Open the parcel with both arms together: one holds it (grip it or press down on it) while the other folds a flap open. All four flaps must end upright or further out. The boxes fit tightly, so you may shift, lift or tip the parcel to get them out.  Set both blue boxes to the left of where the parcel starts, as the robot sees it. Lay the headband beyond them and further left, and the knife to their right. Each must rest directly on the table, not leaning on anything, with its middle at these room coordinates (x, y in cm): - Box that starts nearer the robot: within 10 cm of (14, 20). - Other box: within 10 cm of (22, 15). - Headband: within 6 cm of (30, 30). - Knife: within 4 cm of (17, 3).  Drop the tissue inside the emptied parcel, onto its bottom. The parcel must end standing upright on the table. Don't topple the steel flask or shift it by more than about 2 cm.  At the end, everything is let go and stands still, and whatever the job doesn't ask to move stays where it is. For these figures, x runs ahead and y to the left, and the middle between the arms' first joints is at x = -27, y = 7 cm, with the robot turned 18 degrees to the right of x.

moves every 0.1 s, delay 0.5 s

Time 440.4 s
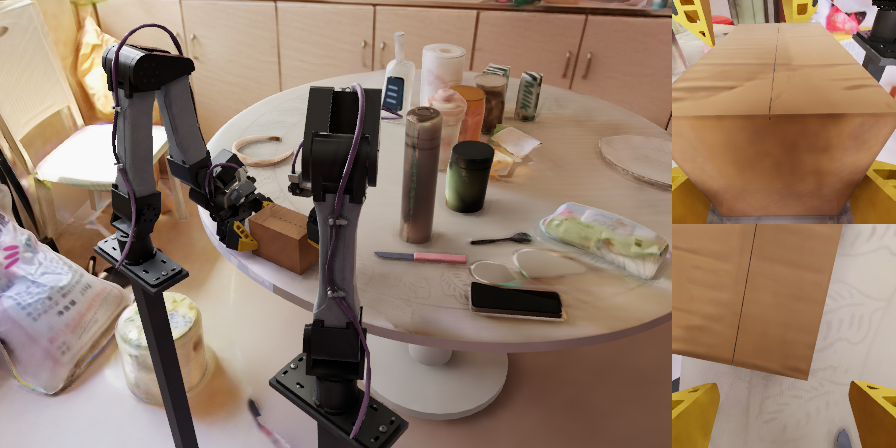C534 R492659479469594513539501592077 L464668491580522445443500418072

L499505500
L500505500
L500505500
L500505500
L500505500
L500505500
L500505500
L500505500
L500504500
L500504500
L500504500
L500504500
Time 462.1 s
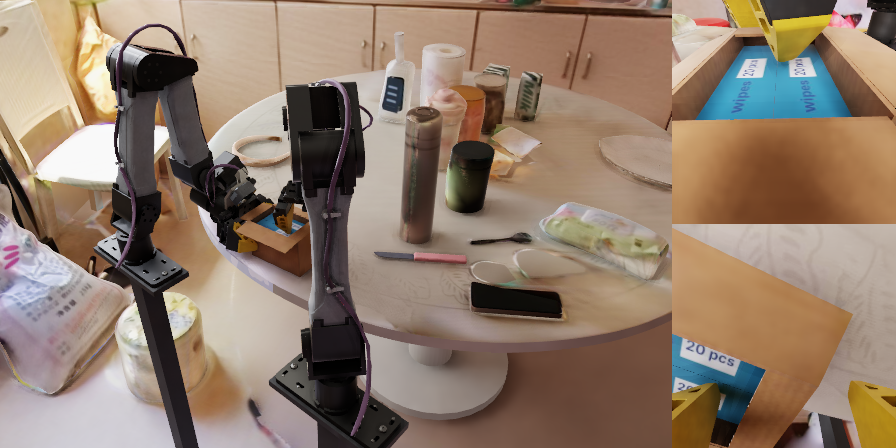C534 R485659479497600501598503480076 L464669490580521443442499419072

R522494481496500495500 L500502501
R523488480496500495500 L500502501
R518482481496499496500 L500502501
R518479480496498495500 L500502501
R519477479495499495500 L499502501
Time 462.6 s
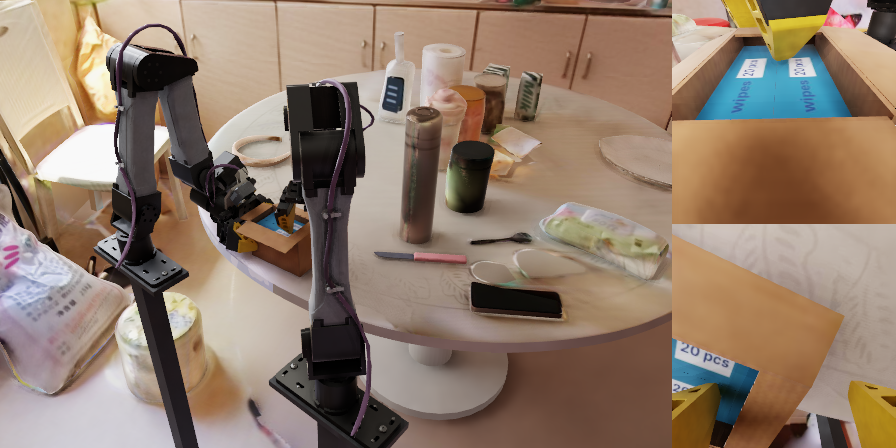C534 R486659478498600501598502480076 L464669490580521443442499419072

R522481476494499495500 L499502501
R524486474493499495500 L499502501
R524493474493499495500
R518497477495498497500
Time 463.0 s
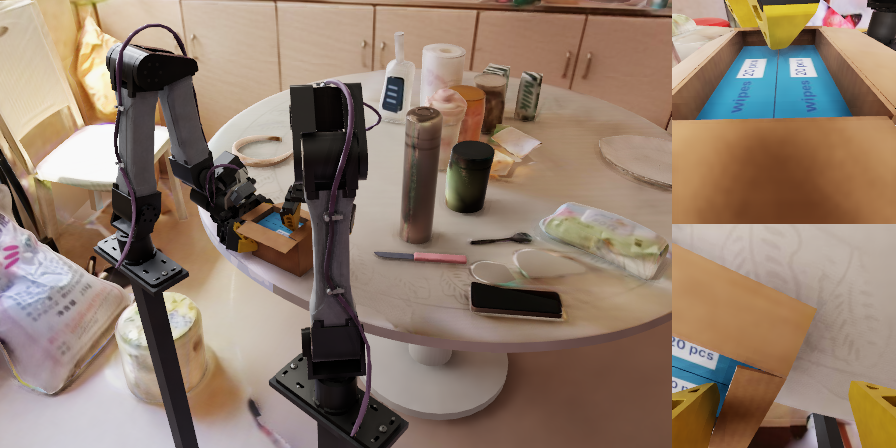C534 R489656477497600503598504480077 L464669490580521443442499419072

R512497481497497498500
R506500487498497499500
R502502492
R500504495
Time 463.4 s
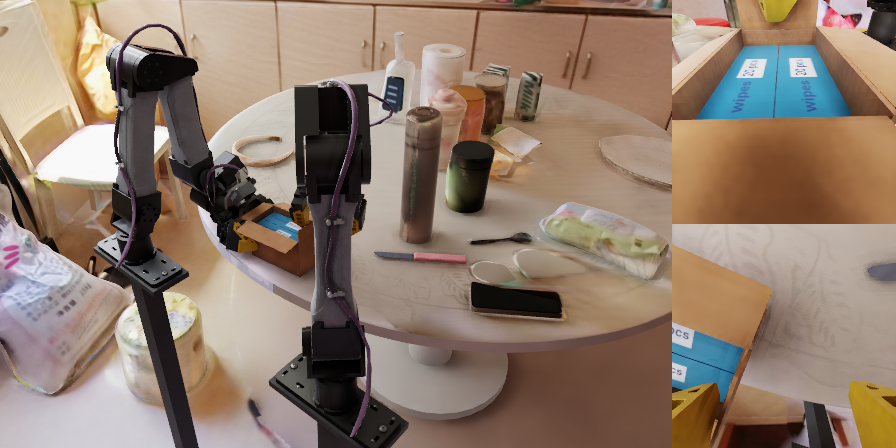C534 R496654473501600500598499478077 L464669490580521443442499419072

R500503499
R500502503
R500503504503499500500
R500506504503499500500
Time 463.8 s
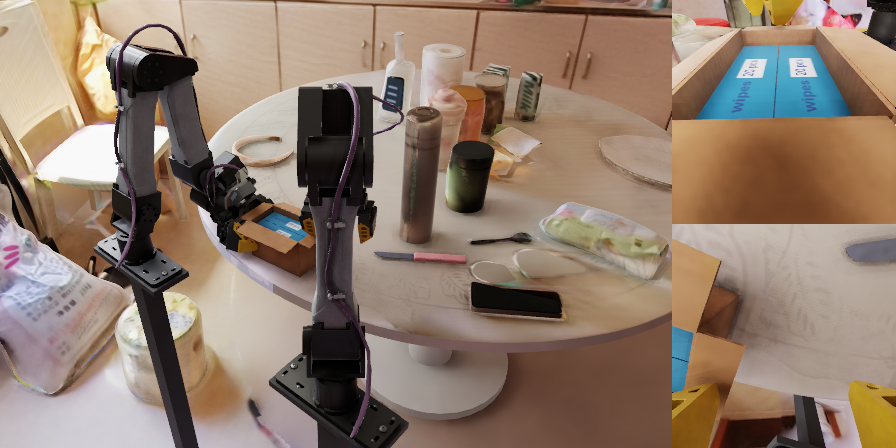C534 R498656469502600496598497479077 L464669490580521443442499419072

R500507504
R500506504
R500506503
R500505503
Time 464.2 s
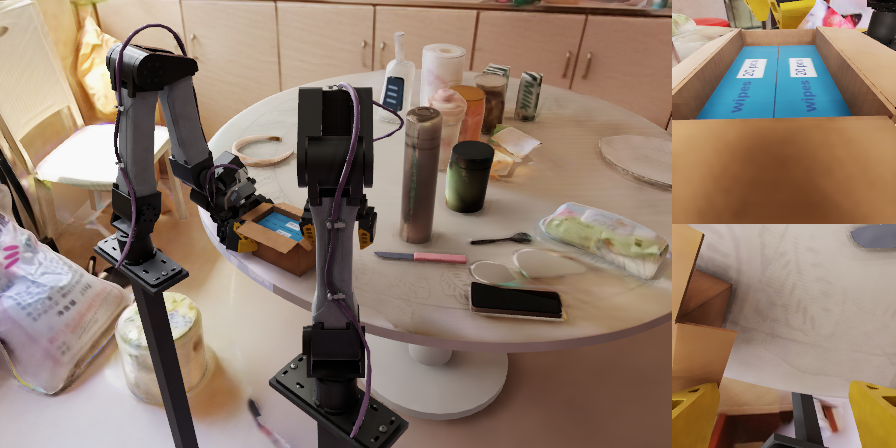C534 R498657468502600495598497480077 L464669490580521443442499419072

R500505503
R499505503
R499504503
R499504503
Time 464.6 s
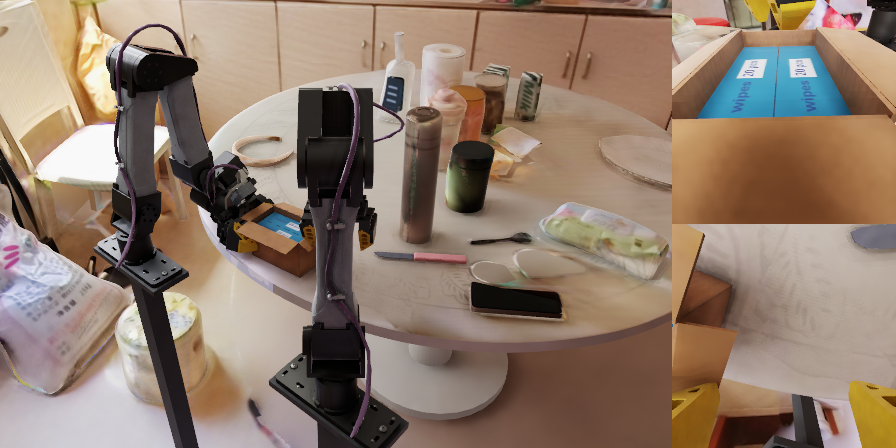C534 R498657468502600496598497480077 L464669490579521443442500419072

R499504503
R506494499
R512483494
R516469495502496500500
R516457495502492501500
R518462497503483501500 L498488503503500504490
R521474497503477502500 L497474506506500508490
R521487494502475502500 L495461509508501512490
R517492496502475502500 L493455507507502513490
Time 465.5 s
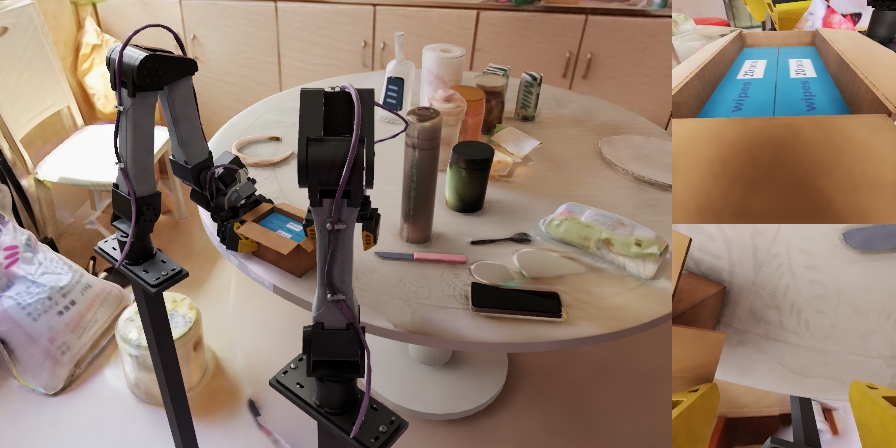C534 R501656467502600496598498479077 L464669490579521443442500419072

R513493499503475502500 L489452501502503513490
R506493500503481502500 L487466492496503510490
R509494501504480502500 L487467497497503510490
R513494503505477503500 L488464505500503512490
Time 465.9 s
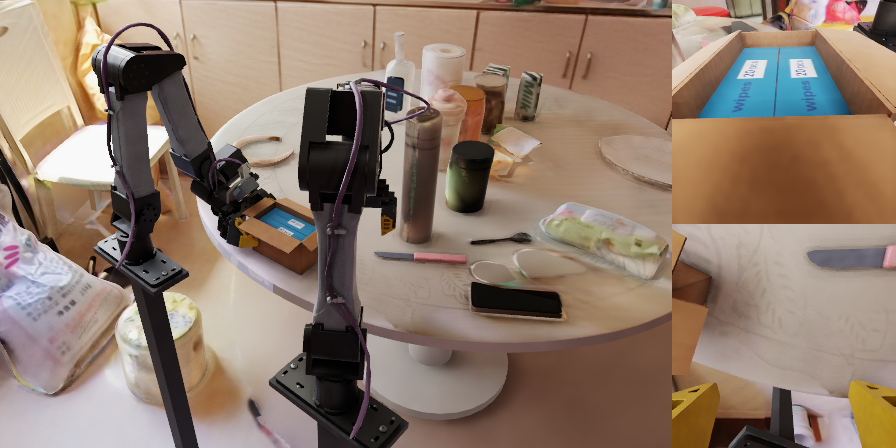C534 R510649467502600500600498496077 L465662495578536448443506418072

R512495503505480503500 L493463509502502508490
R514496505507477503500 L495463516505502508490
R515497508508474503500 L491469518505502512490
R511497508507479503500 L493475514503502508490
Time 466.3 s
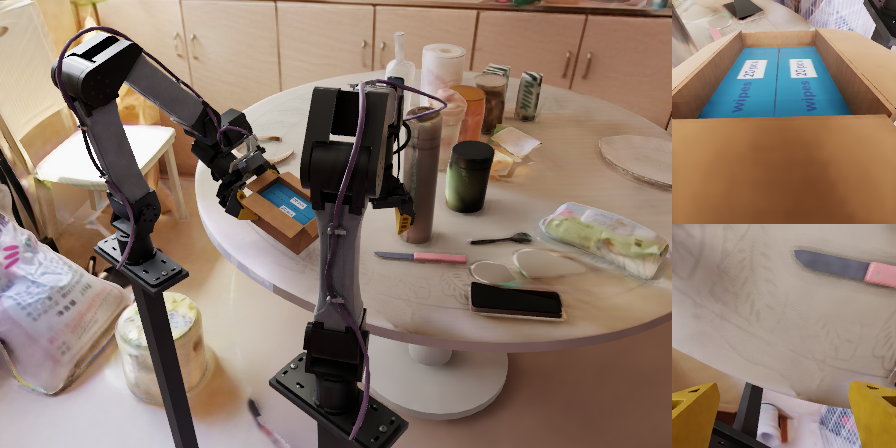C534 R515649466502600500599498512077 L463655497571550450441502419072

R513497508507477502495 L495480520503501510490
R514498509507474502495 L493488522503501513490
R511499509507479502500 L496488518502501510490
R513499510507477502495 L496486524504501509490
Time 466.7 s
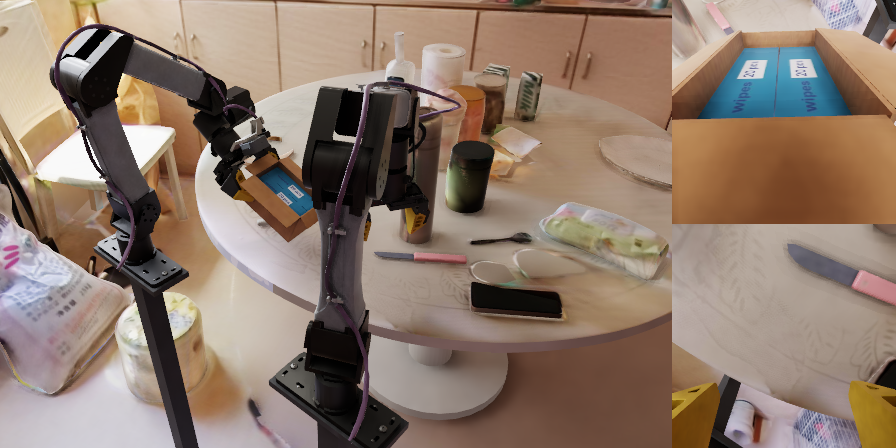C534 R522649465501600502595499532077 L462645506561567457440504420072

R515500512507475502495 L495486526505501512490
R512501511506479502500 L497488521503501509490
R515501512507478501493 L497488524505501510490
R517500514508475500493 L494489526506501512490
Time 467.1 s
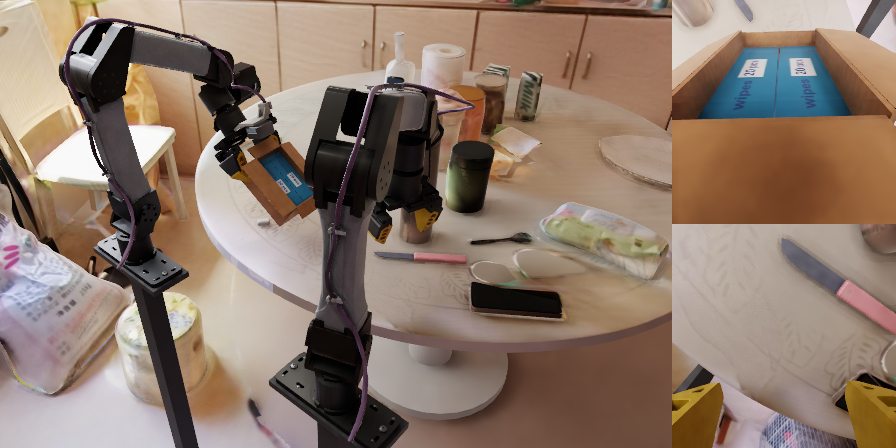C534 R528649464500600505587497549071 L461643516550579465439503421072

R514500514508479501500 L496489521503501510490
R517500515508477500493 L497490525505501511490
R518499516509475500493 L494490526506501513490
R515498516508479500500 L496491520504501510490
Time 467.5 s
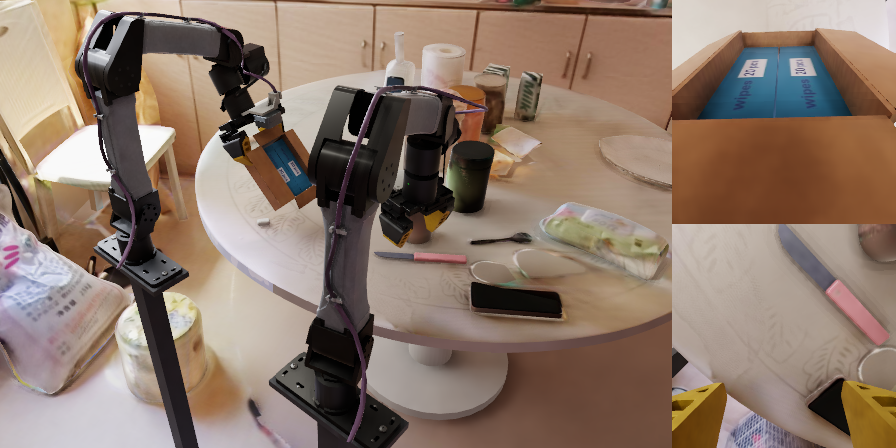C534 R533650464499600507578496563065 L460641524539588472439503421072

R518497517509478499493 L496491523506501511490
R520497517510475498493 L495491525507501513490
R516497516509479499500 L497492519505501510490
R519498516509477498495 L497493523508500509490
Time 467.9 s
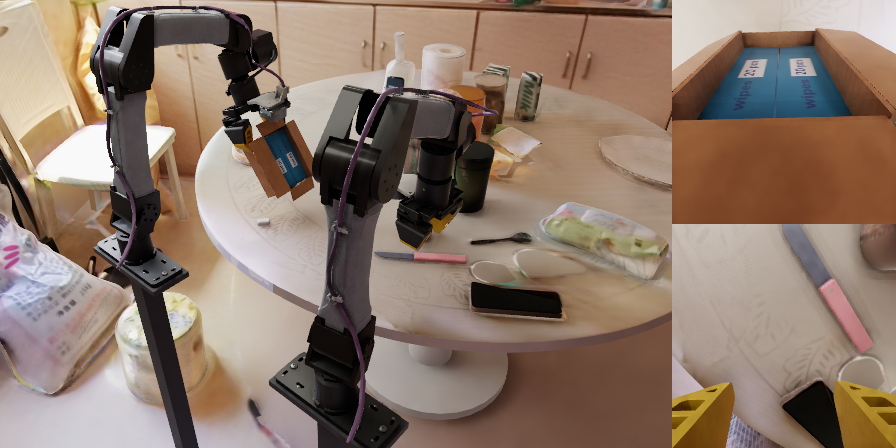C534 R539651463499599510564493576055 L459638536526595483438503421072

R520498517509475498495 L496493524511500510490
R520509527509477498500 L498491532514500512490
R517519535508481499500 L500490536516500513490
R508517533507487500500 L500494524511500510490
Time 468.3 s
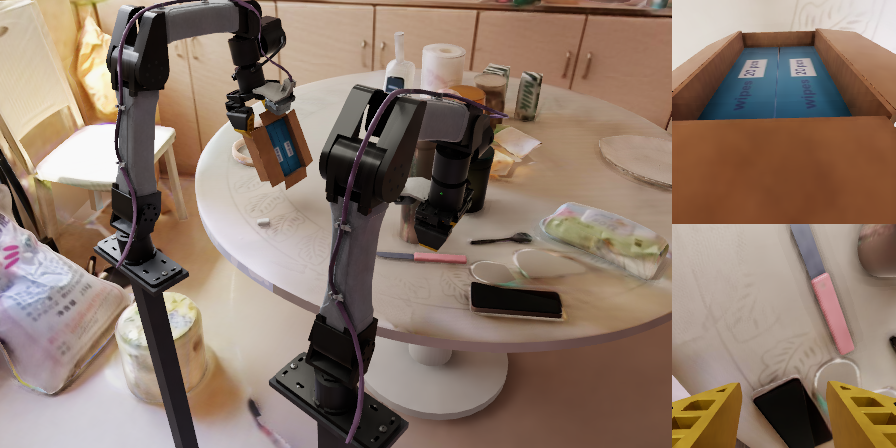C534 R545652464499599514547488588047 L458635548512599497438505422072

R504515533507492500500 L500496520510500511490
R503512534507495500500 L501497520512500512490
R500508531507496500500 L506498520514502515490
R499505525506496501500 L509500517514504517490
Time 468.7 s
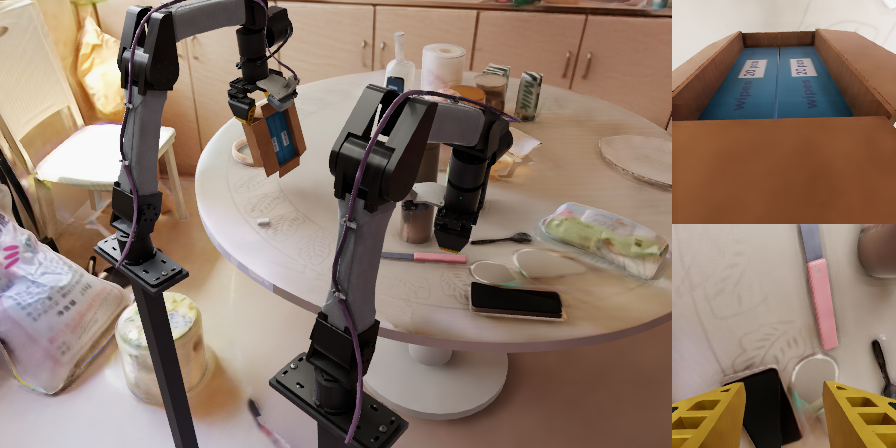C534 R551655466498599516532485594044 L457632557502599511437510423072

R499499519506497501500 L512503510514506519490
R498497516505498502500 L513504504513508520490
R497497515505498502500 L513505499512509520490
R497497515504498502500 L512505496511510521490
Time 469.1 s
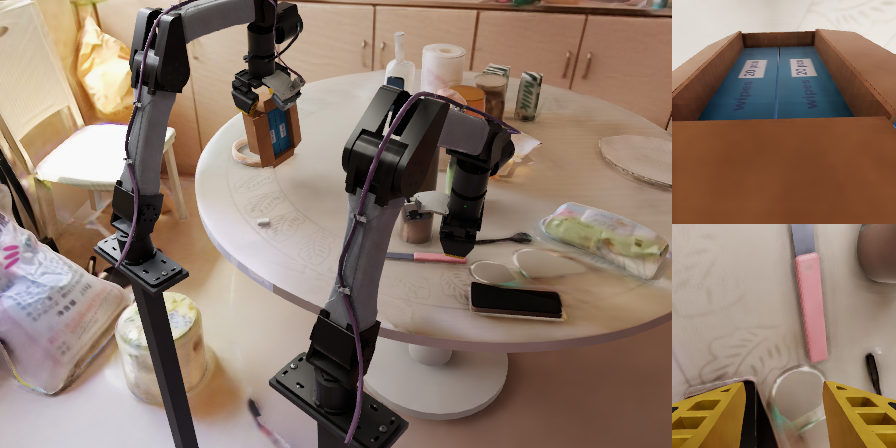C534 R553662471498599517527484595044 L456631564488596525435511425072

R497497515504498502500 L510506493513511520490
R497497515504498502500 L507508489515511519490
R497497515504498502500 L506508486517512517490
R497497515504498502500 L509501488521512513490
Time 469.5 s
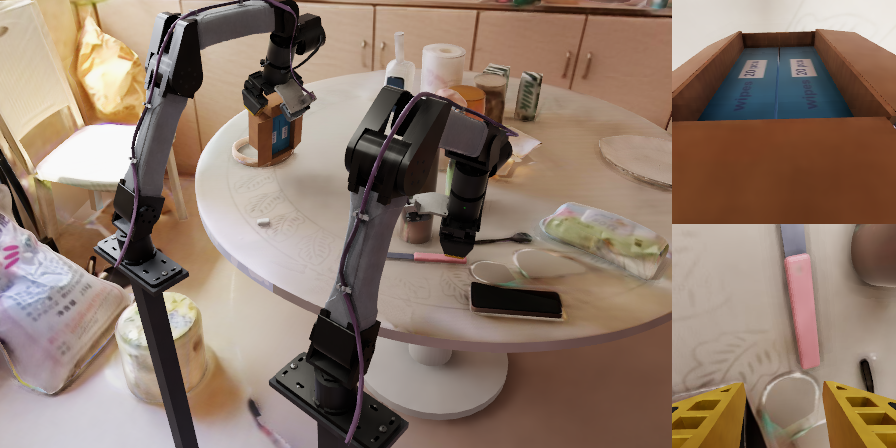C534 R553662472499598518526483595044 L461633565473588539426507433072

R497498512504498502500 L511489489525513508490
R497500508503499502500 L511481489527513505490
R498501504 L509478486528514504490
R499501503 L509478484528514503490
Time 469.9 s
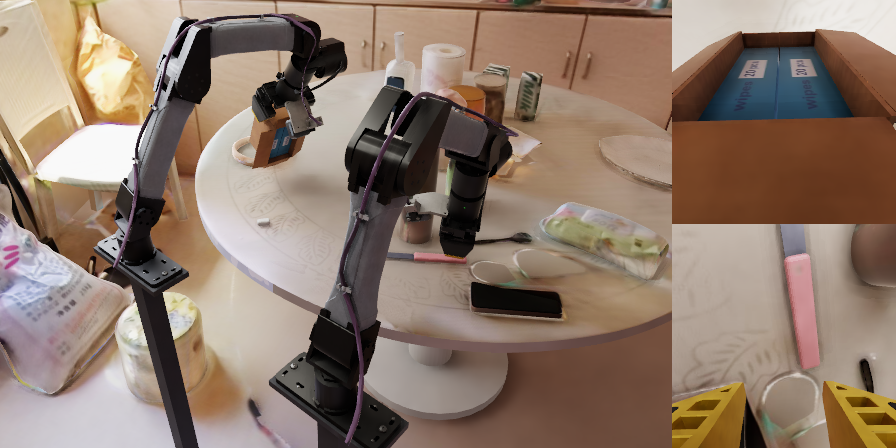C534 R553662473499598519526482595044 L463638560460576551418495444072

R500501502 L506481490521509501490
L506480491520508499490
L504482491518507499490
L502485488517508500490
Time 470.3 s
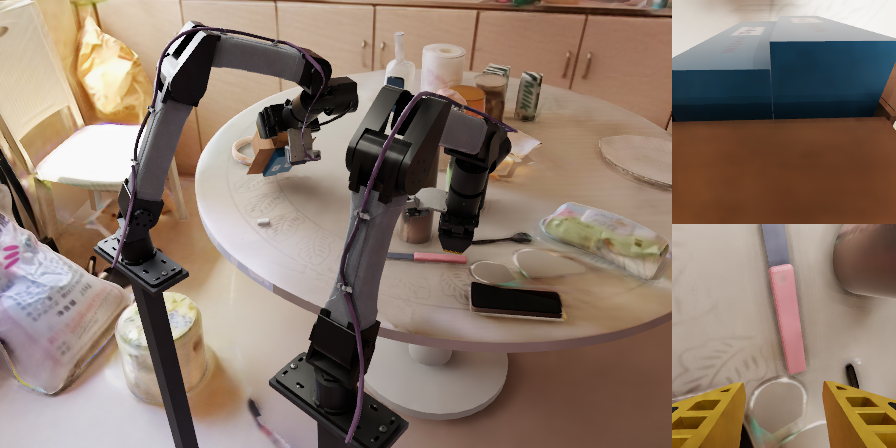C534 R553661475498598521525480595044 L466641553461559570410493456072

L504485489514507499490
L503485492512506497490
L501485493511505497490
L500485492510505498490
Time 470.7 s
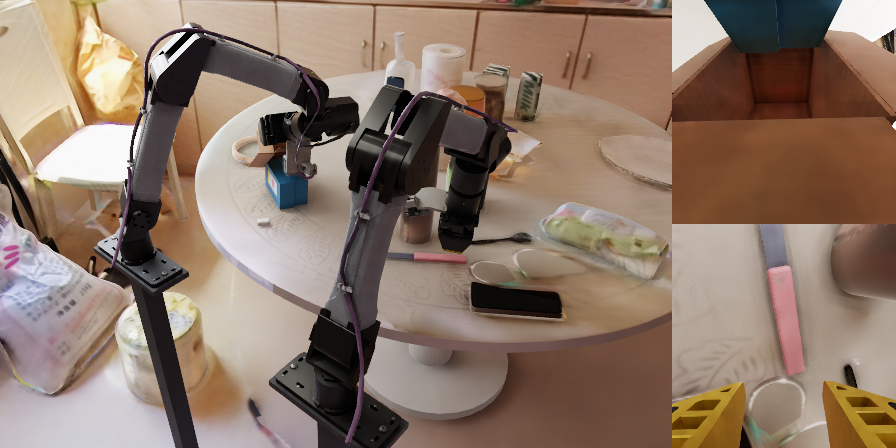C534 R553661476497598522525479595044 L468639548467542584406494466072

L501485491510505499490
L501487491509505499490
L500488493508504499490
L499489495506503499490
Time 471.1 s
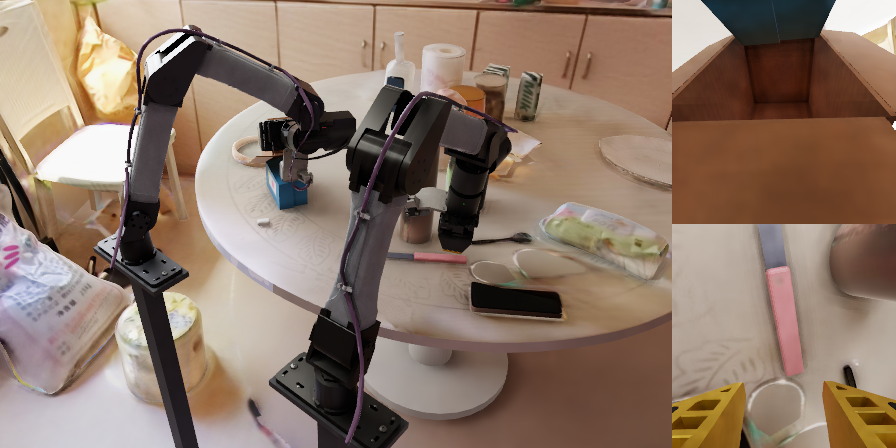C534 R553661476497597522525479595044 L468638546471535589404496471072

L499489498505502498490
L499490498504501499490
L498491498503501499490
L498491498
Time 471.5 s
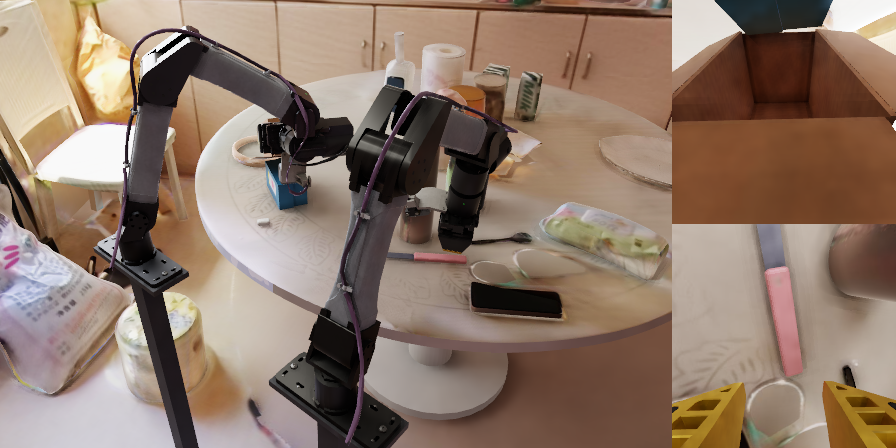C534 R553661476497597522525479595044 L469637543476528593403497475072

L498492498
L498492498
L498492498
L498492498
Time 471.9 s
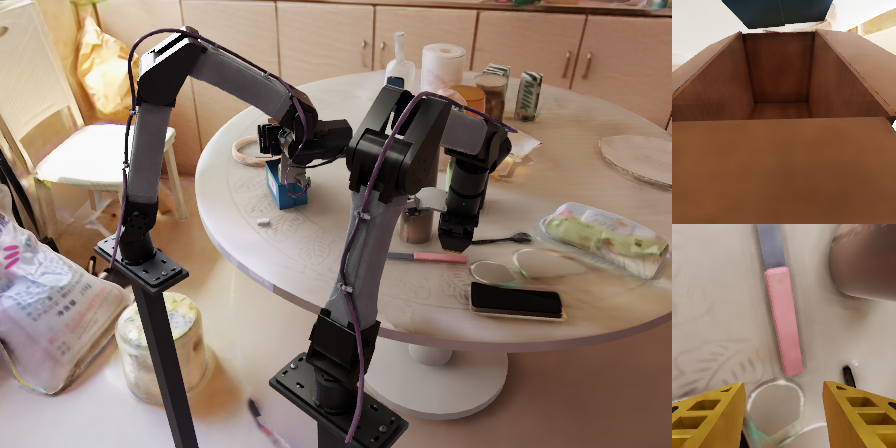C534 R553661476497597522525479595044 L469636543476526594403498476072

L498492498
L498493498
L499495499
L500498500
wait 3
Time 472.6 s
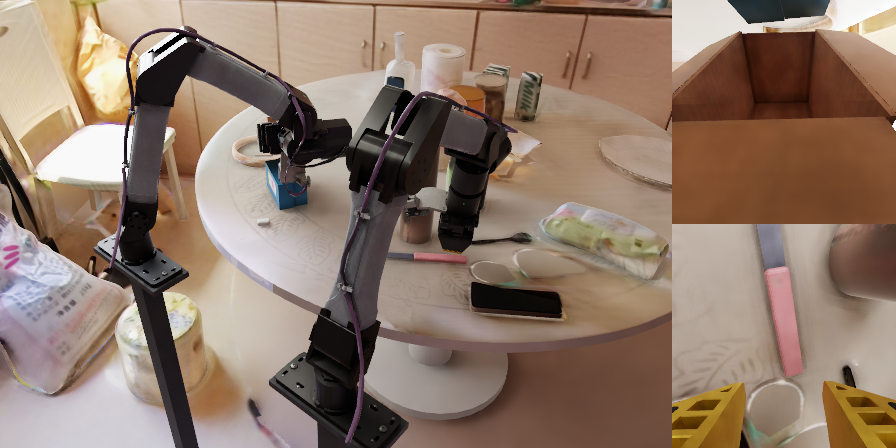C534 R553661476497597522525479595044 L469634542477525594403499476072

L500488504498498500490
L499474509495497499490
L498456515492494497490
L496446519489492496490
L489456519484491494490
L484474515480491493490
L483493509476493491490
